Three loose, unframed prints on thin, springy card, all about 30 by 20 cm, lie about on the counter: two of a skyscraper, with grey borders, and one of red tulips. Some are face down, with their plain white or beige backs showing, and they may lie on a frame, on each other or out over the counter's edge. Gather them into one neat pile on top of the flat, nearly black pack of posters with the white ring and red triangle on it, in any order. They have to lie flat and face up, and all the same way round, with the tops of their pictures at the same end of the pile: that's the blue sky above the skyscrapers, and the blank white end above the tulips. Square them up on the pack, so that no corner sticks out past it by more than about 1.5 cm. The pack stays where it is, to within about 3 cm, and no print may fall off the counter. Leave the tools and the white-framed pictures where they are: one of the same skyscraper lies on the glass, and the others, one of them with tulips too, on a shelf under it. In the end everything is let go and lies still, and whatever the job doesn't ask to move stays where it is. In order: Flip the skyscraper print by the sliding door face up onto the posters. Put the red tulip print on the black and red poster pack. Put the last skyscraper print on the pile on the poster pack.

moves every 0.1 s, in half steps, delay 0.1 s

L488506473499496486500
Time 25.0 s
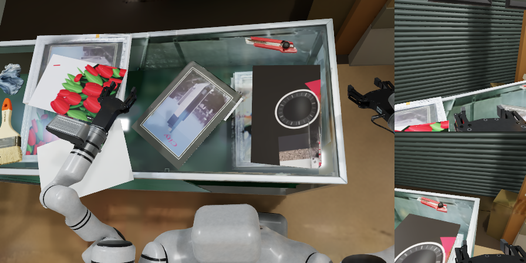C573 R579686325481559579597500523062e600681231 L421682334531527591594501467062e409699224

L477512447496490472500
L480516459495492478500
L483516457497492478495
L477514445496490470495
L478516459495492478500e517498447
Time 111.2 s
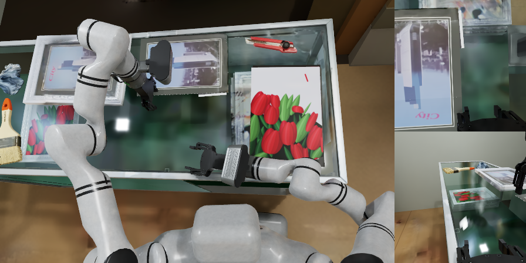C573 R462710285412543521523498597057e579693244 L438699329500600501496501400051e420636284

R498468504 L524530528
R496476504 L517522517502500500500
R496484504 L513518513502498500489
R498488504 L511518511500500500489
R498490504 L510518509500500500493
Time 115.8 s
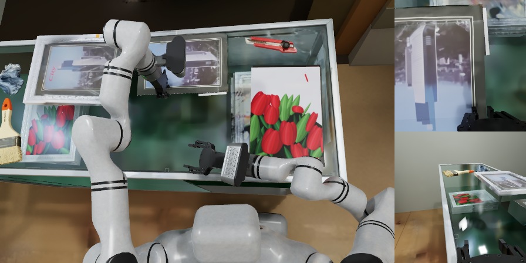C573 R462705286412542522523497597057e579692246 L444712340500600504496504400023e433637286

L502502504e490506499
L502502504e488508499
Le488508499
Le488508499
Le486508499
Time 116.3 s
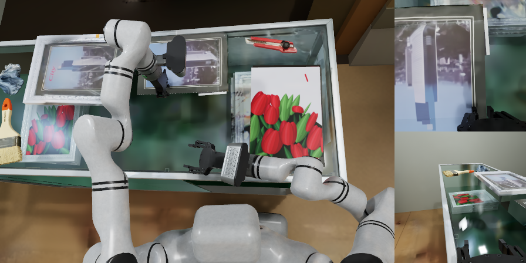C573 R462705286412542522523497597057e579692246 L444712340500600504497504400023e434637286

Le486508499
L502502504e494504500
L502502508e502500500
L502502508e500500500
L502502506e490506499
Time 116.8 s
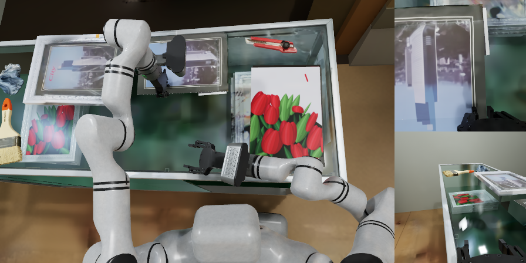C573 R462705286412542522523497597057e579692246 L444712340500600504496504400023e435636286

L502502506e484510501
L502502506e484510501
L502502504e484510501
L502502504e482510501
L502502504e484508501
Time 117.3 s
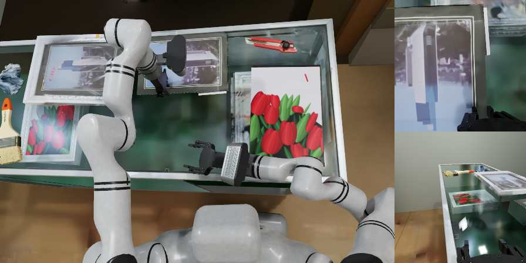C573 R462705286412542522523497597057e579692246 L444712340500600504496504400023e436636286

L500502504e484508499
L502502504e484508499
L502502504e486508499
L502502504e484508499
L502502504e484508499
L502502504e484508499
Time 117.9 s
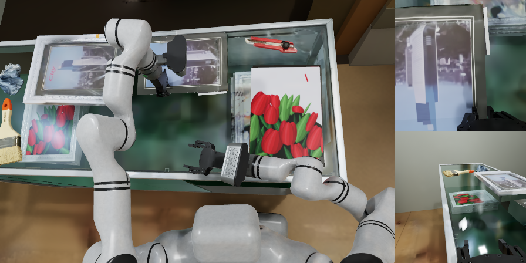C573 R462705286412542522523497597057e579692246 L444712340500600504496504400023e436636286

L502500504504498498500e480510501
L502500506e474512500
L498502504
hold
hold
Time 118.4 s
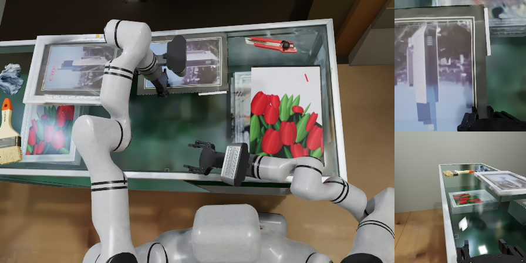C573 R462705286412542522523497597057e579692246 L444712341500600506497506400023e433637286

hold
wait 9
L500496504
L500490504
L500492504
L500494504e488502499
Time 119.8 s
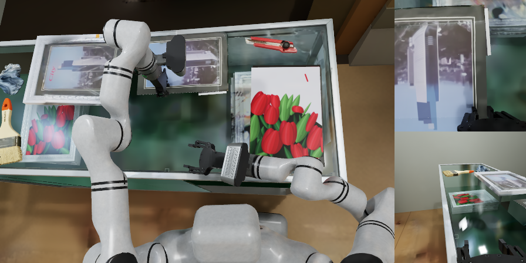C573 R462705286412542522523497597057e579692246 L444712341500600505497505400023e433637286

L500496502e486504499
L502496502e486504499
L502496502e486504499
L498496502e488504499
Le488504499
